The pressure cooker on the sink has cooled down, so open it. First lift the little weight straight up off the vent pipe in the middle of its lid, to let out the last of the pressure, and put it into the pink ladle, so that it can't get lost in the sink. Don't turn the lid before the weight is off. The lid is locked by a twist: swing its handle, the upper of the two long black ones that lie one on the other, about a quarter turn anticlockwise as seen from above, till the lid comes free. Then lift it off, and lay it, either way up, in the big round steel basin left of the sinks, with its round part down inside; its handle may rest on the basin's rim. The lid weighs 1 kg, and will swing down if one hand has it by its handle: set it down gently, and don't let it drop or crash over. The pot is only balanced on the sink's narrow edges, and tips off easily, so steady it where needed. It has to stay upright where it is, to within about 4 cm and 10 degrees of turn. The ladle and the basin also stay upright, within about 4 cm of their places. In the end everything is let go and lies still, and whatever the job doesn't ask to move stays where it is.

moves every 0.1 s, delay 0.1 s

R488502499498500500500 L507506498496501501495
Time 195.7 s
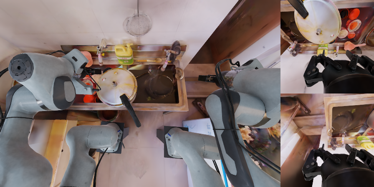C573 R591635308503588547400499508087e564589161 L428636320504589545400502506088e431588171

R476505498496501500500 L514513497492502501495
R461508496493501501500 L522520495487503502488
R451509496492501501500 L528523495485504501492
R449509496491502502500 L532522496483504501493
R449508496491502502500 L533521497483504500490
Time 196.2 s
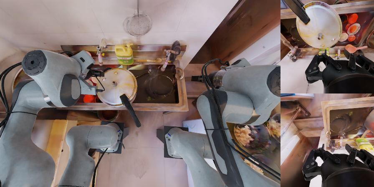C573 R582638308504591542400500508087e564589161 L433642318503593536400499509074e432585175

R449506496490502502500 L534520497482503500490
R448505496490502502500 L534521497482503500490
R458502498492502502500 L528515498485502500500
R458502498492502502500 L528515498485502501491
R456503497491502502500 L529516497485502501491
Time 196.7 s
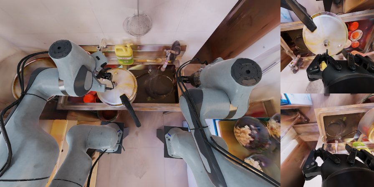C573 R565642306504594533401500510087e565585165 L442651316501599517401499515063e431577185

R451505496490502502500 L532519496483503501493
R458503498491502502500 L527515497486502500500
R457503498491502502500 L520508499490501500500
R455504497491502502500 L512501500494499499500
R451504497490502502500 L508497500497499499500
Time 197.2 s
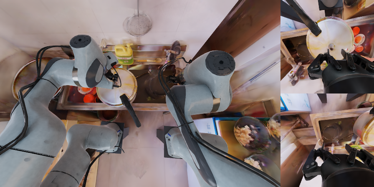C573 R551644306503597524401501512087e565580170 L449658315499600502402499519055e431570196

R457503497491502502500 L507495498
R461502497492502502500 L507495497
R465502498493502502500 L507495497
R468501497493501502500 L506496498
R472500497494501502500 L504497499
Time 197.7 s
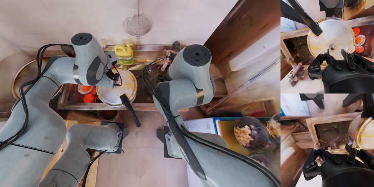C573 R538647305503599516401501513087e565575177 L450658315500600500402500518055e431569198

R475500497495501502500 L502499499
R479499497495501501500
R481499497496502501500
R482498497496502501500
R482498497496501502500
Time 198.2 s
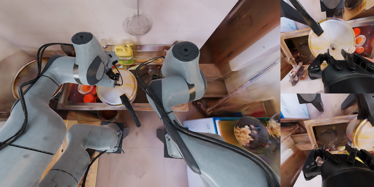C573 R532648305503599512401501513087e564573182 L451657315500600500402500518055e431569198

R483498496496501502500
R485498497497501502500
R488497497497501501500
R491497497
R492496497
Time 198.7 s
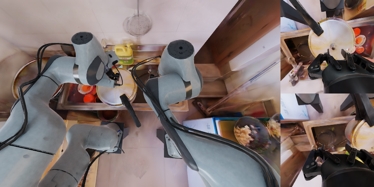C573 R529649305502599510401501513087e564571184 L451657315500600500402500518055e431569198

R493496497
R493496497
R494497497
R496498498
R498499499
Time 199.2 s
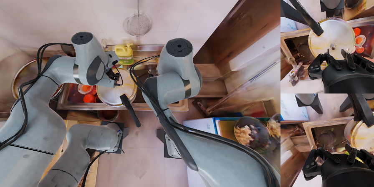C573 R527648304502600509401500514087e564571185 L451657315500600500402500518055e431569198

hold
hold
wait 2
L500508500
L500516500
L501522500501500500491
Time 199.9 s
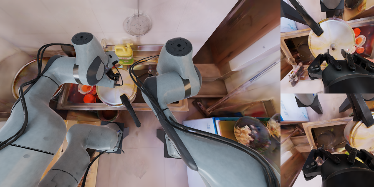C573 R527648304501600508401500514087e564571185 L451658314500600499402500518055e431569198

L501523503501500500491
L501522504501500500493
L502518505
L502513506
L502511506
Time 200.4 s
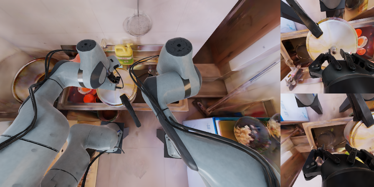C573 R527648304501600508401500514087e564571185 L450665313500600499402500518046e431569199

L503510507
L503511506
L503512506
L503511506
L503508506
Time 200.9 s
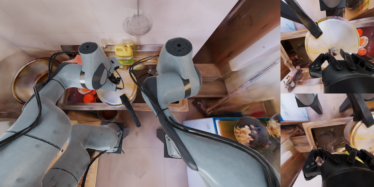C573 R527648304501600508401500514087e564571185 L450668313500600499402500518046e431569200

L503505506
L503503506
L503502506
L503502505
L502502503
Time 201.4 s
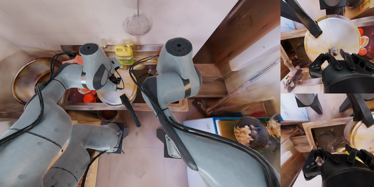C573 R527648304501600508401500514087e564571185 L451669314500600499402500518046e431568201

L501501502
hold
hold
L500499500500500500460
L500499500500500500460
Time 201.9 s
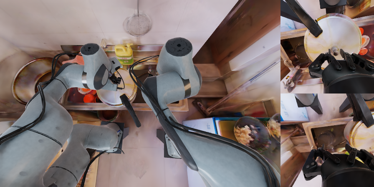C573 R527648304501600508401500514087e564571185 L451670314500600500402500518043e431568201

L500499500500500500460
L500499500500500500466
L500499500500500500475
L500499500500500500475
L500499500500500500475
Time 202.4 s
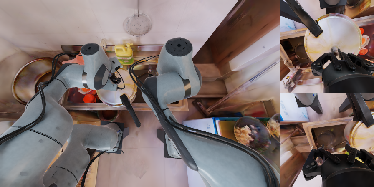C573 R527648304501600508401500514087e564571185 L451670314500600500402500518025e431568201

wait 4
L500492500
L500485500
L500473500
L499462500
L499461500
L499464500
L499477497
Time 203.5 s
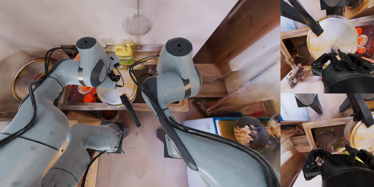C573 R527647304501600508401500514087e564571185 L452661315500600500402500518025e431569200

L498488495
L498496495
L498499495
L498499495
L498498496
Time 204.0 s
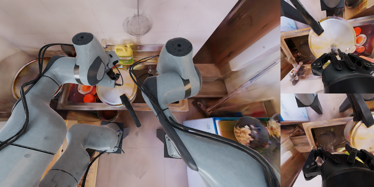C573 R527648304501600508401500514087e564571185 L452657315500600500402500518025e431569198

L498498498
L499498499
hold
hold
hold
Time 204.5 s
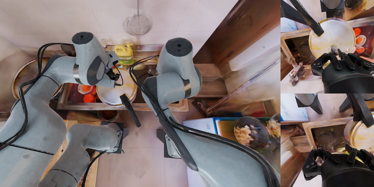C573 R527648304501600508401500514087e564571185 L452657314500600500402500518025e431569198

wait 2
R497505498497502502500 L490501508500498500490
R494509496494504504500 L482501515500496500490
R490515494491506507489 L471502525500494500490
R487518493488507508489 L465504533500493501490
R487518493487508507491 L465505535500494501490
R486518493486508508493 L464507539500495502490
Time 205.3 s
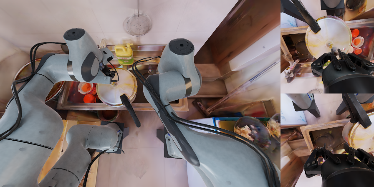C573 R525652302494600501402494519076e564570188 L443656320501600500400501509025e432568202

R484517493485508508493 L463507541500495502490
R484517493484509509494 L461507543500495502490
R483517493484509508494 L459507543500495502490
R483516493483509508493 L458507544500495502490
R483516493483509508495 L458508544500495502490
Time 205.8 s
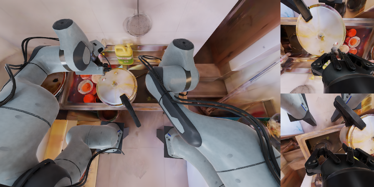C573 R521658300484598488405488529065e564567195 L432656330501600500400501499025e433564213

R486510496487506506500 L469507534
R486509497487506506493 L468509534500498502490
R485509496486507507493 L466509535501498502490
R483510495485508508495 L461510539501497502490
R487507497488506506500 L468509531
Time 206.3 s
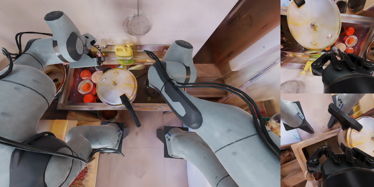C573 R517664297473593476409484538055e565565202 L421657341502600500401502490025e433563225

R487509497487506506494 L468512533500498502490
R486510495486507507493 L467514535500497502490
R484511494485508508494 L462515539500496502490
R488508496488506506500 L470514532500497501490
R488510496487506506493 L469517533500496501490
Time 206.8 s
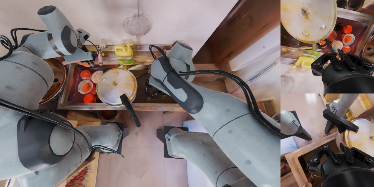C573 R513668296462587467414481547049e565563210 L410659350501600499401501483025e432562236

R487511494486506506493 L469519535501496501490
R485513493484507508495 L466521538501494500490
R489510495487505506500 L474518531501496500490
R489511495487506506493 L472521532501496500490
R488512494486506507493 L471523533501495501490
